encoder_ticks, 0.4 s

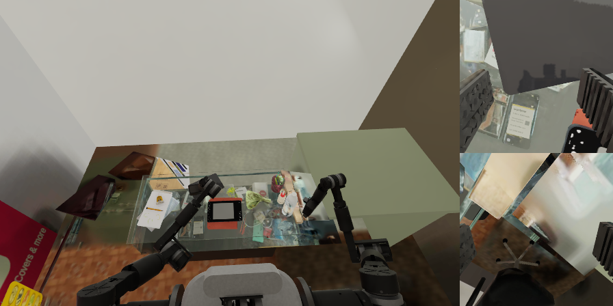R joints -65 61 85 -104 35 124 -28, 483 -430 96, 0 0 -100, 67 -75 0, 80. L joints -122 -108 129 -70 13 98 -51, 651 187 67, 31 18 -93, 23 -97 -11, 56. Camera -43 21 1268, 64 -2 -77, -5 -100 -2
1313,2741,3010,869,2447,3461,1727,80,660,824,3516,1253,2192,3165,1463,56

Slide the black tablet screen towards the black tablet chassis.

1313,2741,3010,869,2447,3461,1727,80,617,788,3663,1407,2219,3093,1221,58
